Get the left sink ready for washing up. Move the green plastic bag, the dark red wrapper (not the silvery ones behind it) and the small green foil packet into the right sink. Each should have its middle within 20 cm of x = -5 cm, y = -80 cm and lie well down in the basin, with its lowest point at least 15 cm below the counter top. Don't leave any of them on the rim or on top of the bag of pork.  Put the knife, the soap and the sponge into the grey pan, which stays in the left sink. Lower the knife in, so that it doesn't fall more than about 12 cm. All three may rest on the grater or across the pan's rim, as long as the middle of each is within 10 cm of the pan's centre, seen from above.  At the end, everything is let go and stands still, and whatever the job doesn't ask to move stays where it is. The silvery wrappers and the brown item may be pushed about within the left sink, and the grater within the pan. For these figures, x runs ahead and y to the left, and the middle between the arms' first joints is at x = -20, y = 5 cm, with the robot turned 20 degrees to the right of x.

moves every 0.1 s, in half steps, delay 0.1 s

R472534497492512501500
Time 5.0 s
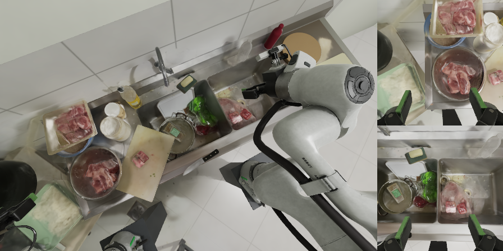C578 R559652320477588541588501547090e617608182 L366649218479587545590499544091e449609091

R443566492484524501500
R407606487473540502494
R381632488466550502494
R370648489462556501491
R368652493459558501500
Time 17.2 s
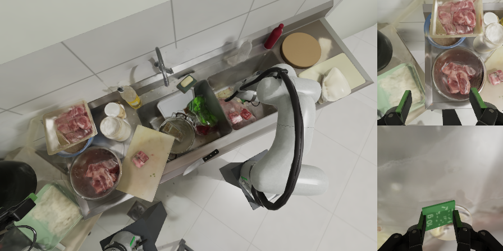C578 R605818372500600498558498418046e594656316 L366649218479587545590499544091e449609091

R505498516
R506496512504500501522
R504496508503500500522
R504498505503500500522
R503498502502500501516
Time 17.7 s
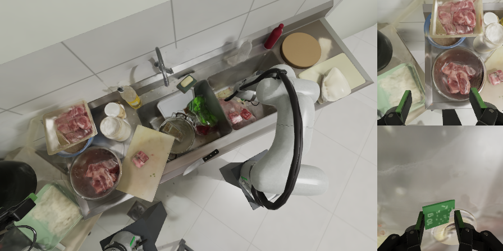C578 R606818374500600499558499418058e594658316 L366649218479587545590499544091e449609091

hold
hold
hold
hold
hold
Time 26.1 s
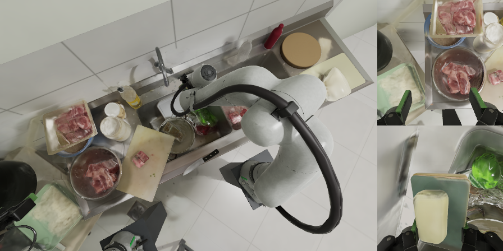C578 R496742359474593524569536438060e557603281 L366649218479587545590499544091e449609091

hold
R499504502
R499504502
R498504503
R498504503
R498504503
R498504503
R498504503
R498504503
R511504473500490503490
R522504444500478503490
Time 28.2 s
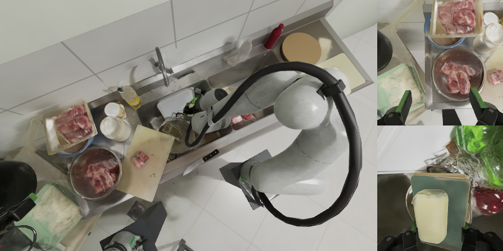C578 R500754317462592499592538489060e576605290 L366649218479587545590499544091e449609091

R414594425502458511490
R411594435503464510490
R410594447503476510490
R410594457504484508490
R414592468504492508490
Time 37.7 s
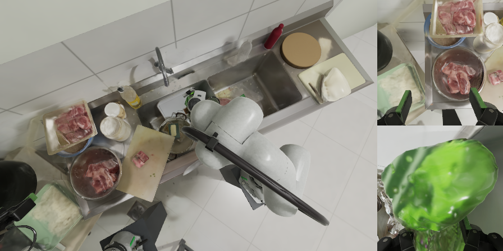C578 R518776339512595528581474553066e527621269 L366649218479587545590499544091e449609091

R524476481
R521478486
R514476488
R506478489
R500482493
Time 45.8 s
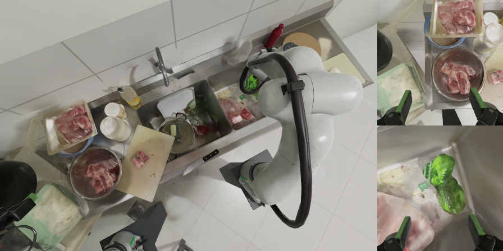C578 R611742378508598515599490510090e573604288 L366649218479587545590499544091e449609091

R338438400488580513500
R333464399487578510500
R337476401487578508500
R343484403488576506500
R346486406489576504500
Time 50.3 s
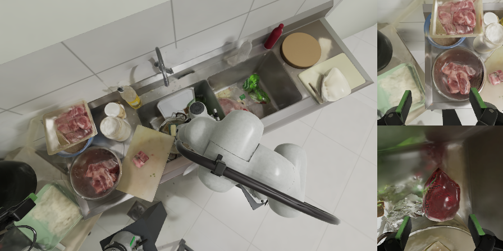C578 R520779306512599495531492405090e526616257 L366649218479587545590499544091e449609091

R521626499501510496500
R518624506501504496500
R513614510
R504582511
R497552510
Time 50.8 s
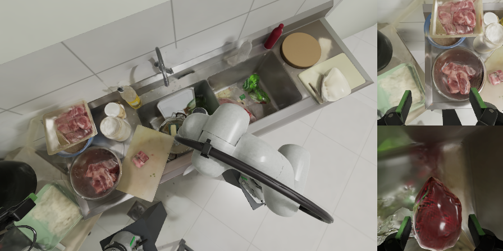C578 R524793304513599495527492404090e522626265 L366649218479587545590499544091e449609091

R493530510
R492518507
R495514504
R498514503
R499514502500502500460
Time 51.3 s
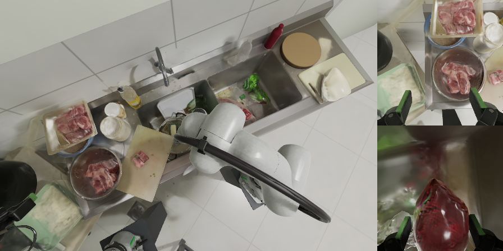C578 R523797305513599495526492404090e521631267 L366649218479587545590499544091e449609091

R500514503500502500460
R502512501500500500460
R502508501500500500460
R503508500498500499460
R503506500498500499460
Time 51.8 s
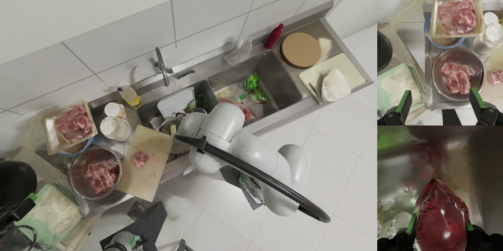C578 R523798305513599496526492404070e521632268 L366649218479587545590499544091e449609091

R503482500498500499460
R501458498
R499420502
R495384504
R489352502498500499460
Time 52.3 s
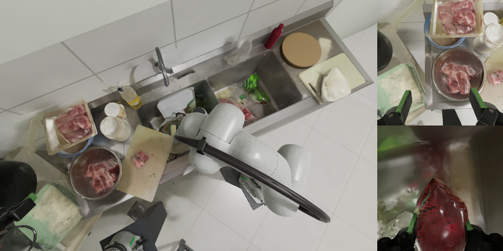C578 R523797307513599496526493404067e521630266 L366649218479587545590499544091e449609091

R486332492497502500460
R490340480497504500460
R497360470494504501460
R508400466494504501490
R515434466494504498490
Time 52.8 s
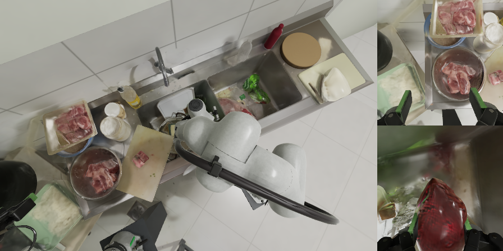C578 R518776312512599498527494404066e525616255 L366649218479587545590499544091e449609091

R517458470495504496490
R518470473495504496490
R514472475
R513472477
R506472479
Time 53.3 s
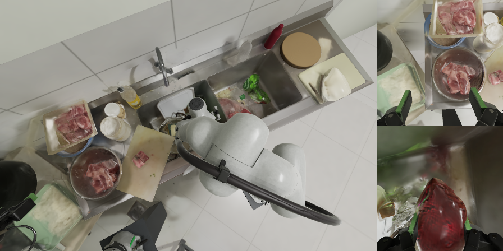C578 R520773310514599496526493404066e528612253 L366649218479587545590499544091e449609091

R500474483
R496478489
R495486496
R496496502
R499502504
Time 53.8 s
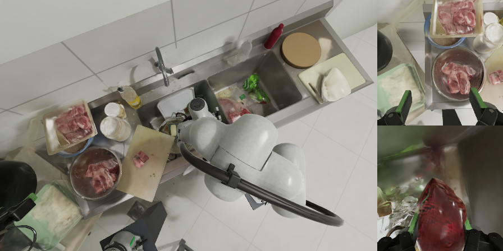C578 R520769307513599495525492404066e530608252 L366649218479587545590499544091e449609091

R501508506
R501508506
R501508506
R501508506
R501508506
R501508506
R501508506
R501508506
R498508506
R496506505
R494504505
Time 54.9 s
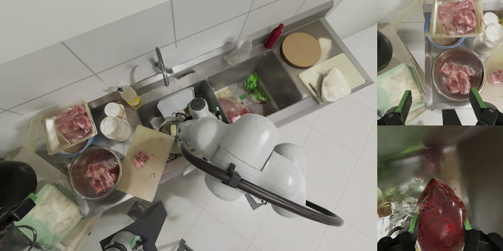C578 R521769307514599495525491404065e530608252 L366649218479587545590499544091e449609091

R495502504
R496500502
hold
hold
hold
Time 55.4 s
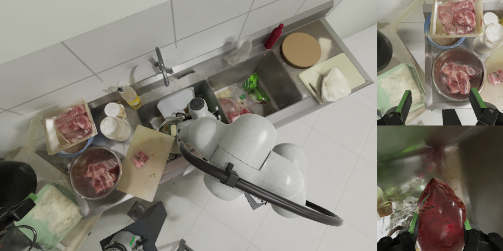C578 R520769308514599495525492404065e530608252 L366649218479587545590499544091e449609091

hold
R495462516502498501490
R492424534
R485376554503498502490
R476336555501498506490
R471314548500500510490
R471310541497500510490
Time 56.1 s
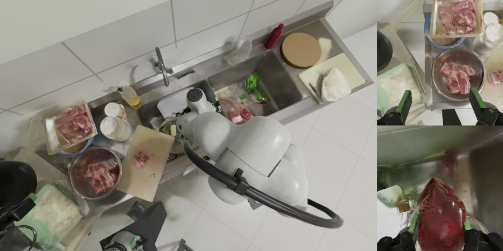C578 R519755320516599501529496404065e535603250 L366649218479587545590499544091e449609091

R482316544496500512490
R491326551494500511490
R515344566496500509490
R537360581496500509490
R566394592495500506490
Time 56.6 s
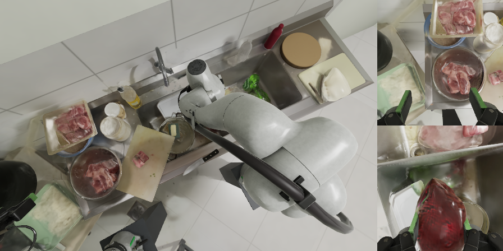C578 R519723336513599503531499405065e554590248 L366649218479587545590499544091e449609091

R589422600495500506490
R613456603494496505490
R627478601495496504490
R633494596493498502490
R631508592
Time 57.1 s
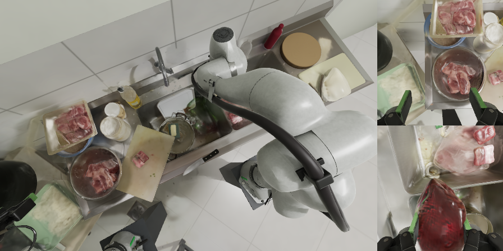C578 R540711357511599503530500405065e562589255 L366649218479587545590499544091e449609091

R634518584
R637526581
R640536571
R642542565
R629572558
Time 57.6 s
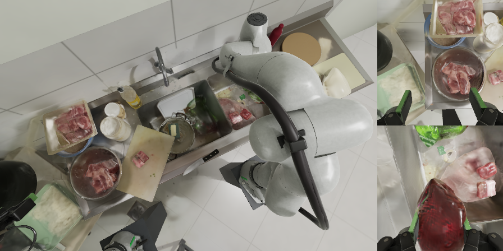C578 R568714371511599501530498405065e561592265 L366649218479587545590499544091e449609091

R616598555
R582636544
R553664535
R519682527
R500690523
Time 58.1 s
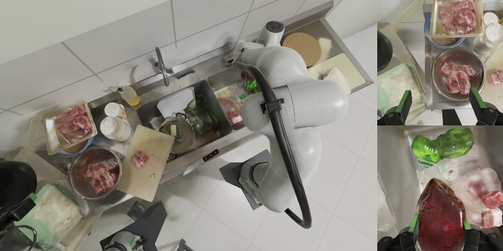C578 R592735378510599500530497405065e560604283 L366649218479587545590499544091e449609091

R491690521
R490688520
R493686520
R494684521
R496664522
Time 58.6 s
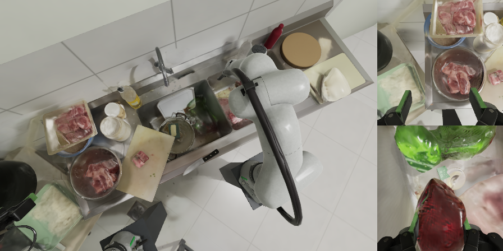C578 R592767378512599499530495405065e557623299 L366649218479587545590499544091e449609091

R496646522
R496614522506498502490
R494590521505498504490
R493552520505498504490
R491524518
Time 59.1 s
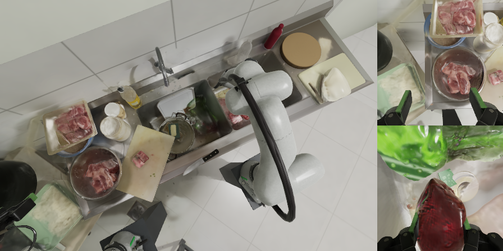C578 R592796378512599499531495405064e559644308 L366649218479587545590499544091e449609091

R491506516
R491502508
R492504507503500502526
R494502505503500502526
R495502504503500502526
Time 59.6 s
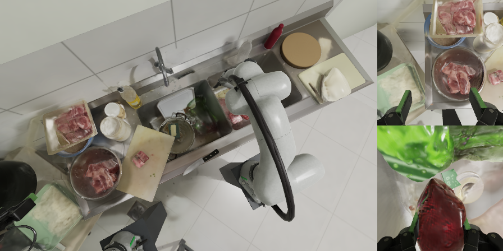C578 R592797380511599500531497405068e560646309 L366649218479587545590499544091e449609091

R498502503502498501519
R499500502500500500507
hold
hold
hold
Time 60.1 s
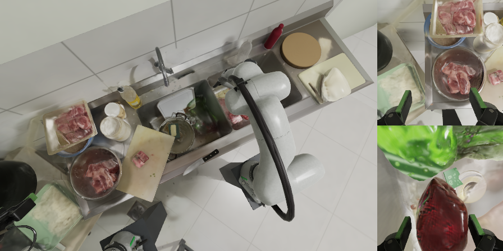C578 R591798381510599501531498405090e560646309 L366649218479587545590499544091e449609091

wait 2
R501462498 L538514509496510502500
R501428498 L575528517492520504500
R498380496 L624548529485534506491
R492340487 L660560534484542505491
R492314474 L680566534484548505486
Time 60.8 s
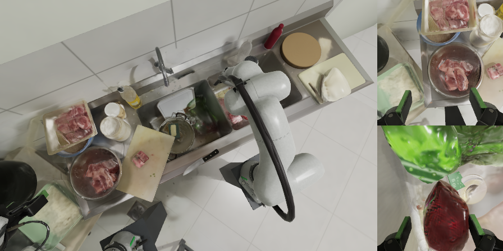C578 R592791384512599503532499405090e558642307 L375653221480589542593504535087e446609090

R495302461495502504500 L684568532484550505494
R500304450493502502500 L682568528482550507490
R505310444493502502500 L678568527482548507494
R508318440493502502500 L675568530481548506490
R509322442493502502500 L675572535479548504494
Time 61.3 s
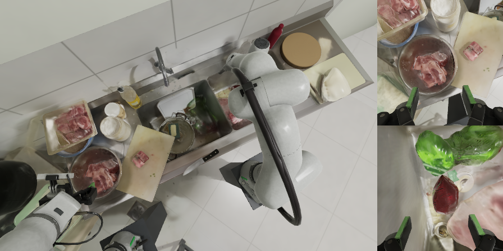C578 R593757386511599504532500405090e557620297 L409664228488592536599512503072e437608087

R507346445493502502500 L674574542476548505490
R504370448493502502500 L675574550476548505494
R502418454496502502500 L677574554475548503490
R500456460 L681574557473546502495
R502484464 L681580557474546501491
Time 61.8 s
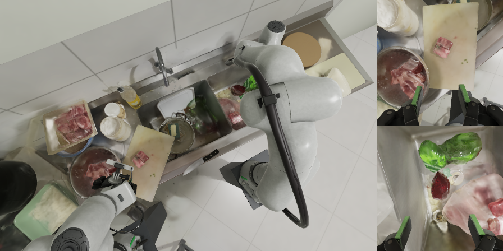C578 R594733383510599503532500405090e561605285 L439677233491596528594518470059e428597098

R504496468494502498500 L681582557474544501500
R505496474495502496500 L680588554476542499492
R504492478 L676590553474540501500
R502490481 L669596552477538500495
R498490486 L665600554479536501500
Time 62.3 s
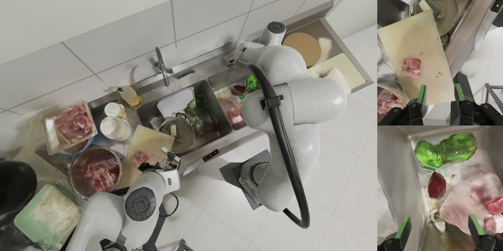C578 R595733380511599502531498405090e562603283 L471691240494598517581515443049e429585128

R497490490 L662608555480530500500
R499492494 L661612556480528500500
R500496497 L658620557480524497500
L659626555479522494500
L657632551479520494500
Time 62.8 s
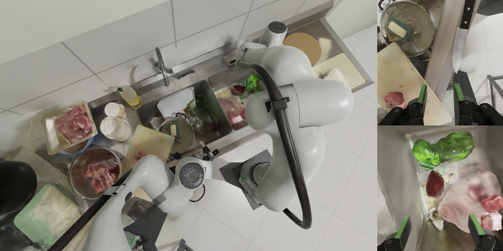C578 R594731378510599501531498405090e563601282 L498709248493599508567510426047e432586166

R500504503 L657636544481520496500
R500504503 L637622538483516500500
R502504504 L617606534486514502500
R502504504 L577568528492508504500
R502504504 L541534521498504503500
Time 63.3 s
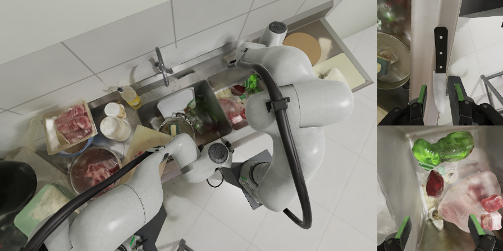C578 R594731378510599501531498405090e563601281 L523731254498600497557499418047e439604197

R502504504 L516510515
R502504504 L500496510
R502504504 L496494505504502505500
R502504504 L494496501502502507500
R502504504 L496498499
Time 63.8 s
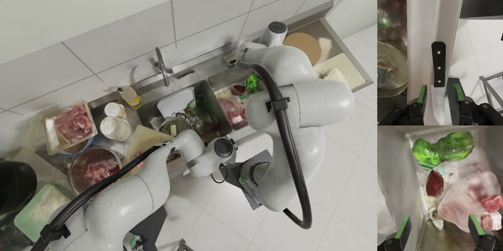C578 R594731378510599501531498405090e563601281 L527734256498600496557498418047e442610202

R502504504
R502502504
R502502504
R501500506
R501500506
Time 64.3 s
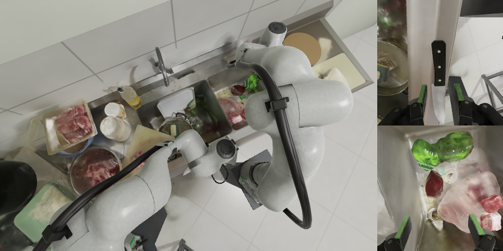C578 R595731378511599501531498405090e563601282 L527734256496600496556500417047e443610201

R499500504
hold
hold
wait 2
L500536500501504498500
L499572502501508498500
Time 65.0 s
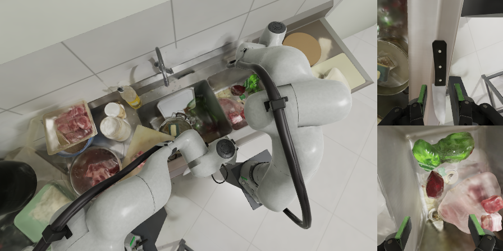C578 R595731378511599501531498405090e563602282 L527734256495600497556500417047e443610201

L500592497500506497500
L506604492498504496500
L509582492496502495500
L512554494496502495500
L514528498499500494500
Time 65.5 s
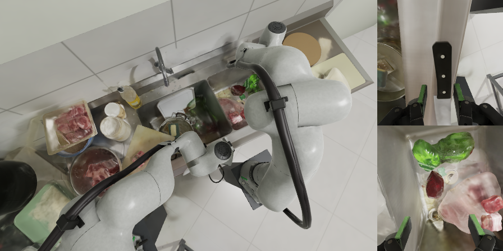C578 R595731378511599501531498405090e563602282 L525745256493600498554502416047e445614204

L515512504
L516508505
L515508504
L512510501
L507512500
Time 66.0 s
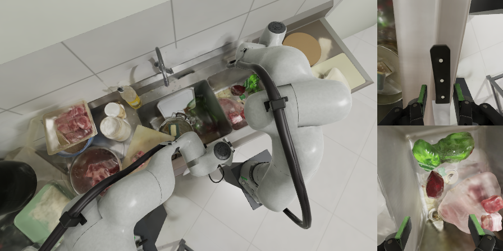C578 R595731378511599501531498405090e563602282 L526747256494600497554501416047e446615205

L504510501498500499460
L503508500498500499460
L502504501498500499460
L500500500500500500469
L497502500500500500473
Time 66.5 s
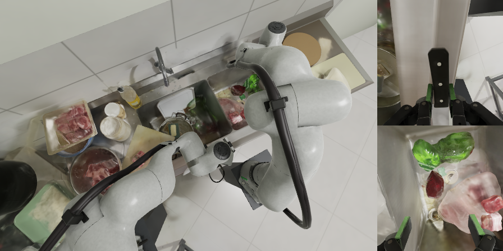C578 R594731378511599501531498405090e563602282 L527748256496600497554500416027e446616206

L498502499500500500473
L498478499500500500473
L498456499
L498440499
L497424498
L490430493
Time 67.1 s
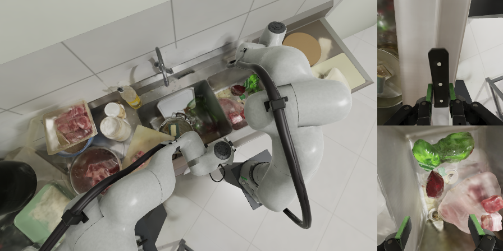C578 R594731378511599501531498405090e563602282 L528747257496600498554500416027e446616206

L487442488
L484458485
L485470481493500502490
L485474481492500501490
L486474479492500501490
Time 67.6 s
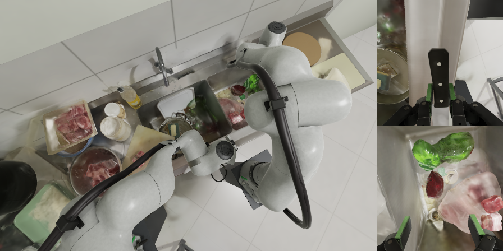C578 R595731378511599501531498405090e563602282 L528741258496600500554502416027e445614204

L486476485
L488480489
L489488492
L493496492
L496502495
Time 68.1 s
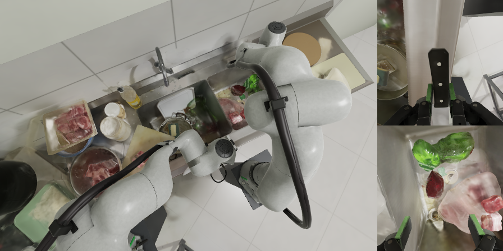C578 R595731378511599501531498405090e563602282 L527738257496600497554499416027e444612203

L501504498
L503504502
L505502504
L505502504
L505502504
L505502504
L505502504
L505502504
L505502504
L503500535500502497490
L502500564
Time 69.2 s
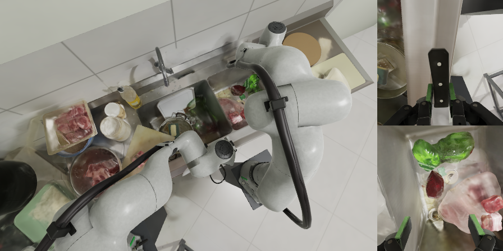C578 R594731378511599501531498405090e563602282 L526738256495600496553500415027e444611203

L499500604497504498490
L499504630494504498490
L502510642490504497490
L507516646490504497490
L508534644490504497490
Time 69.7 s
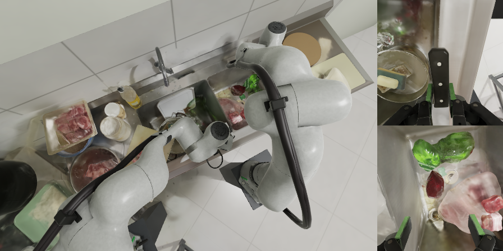C578 R594731378511599501531498405090e563602282 L524735272497600497551499414027e443616206

L509548640490502497490
L508586612491502498490
L509620584493502500490
L505646544
L498656516
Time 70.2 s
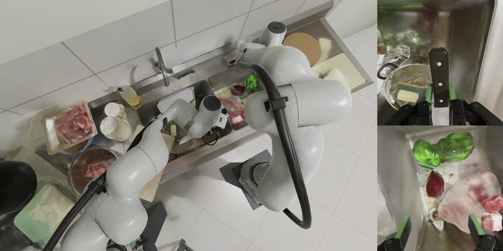C578 R594731378511599501531498405090e563602282 L522743296501600492549493413027e446636216

L478644493
L458628486502504504490
L432604474504508505490
L412586461504510505490
L396572451504512505490
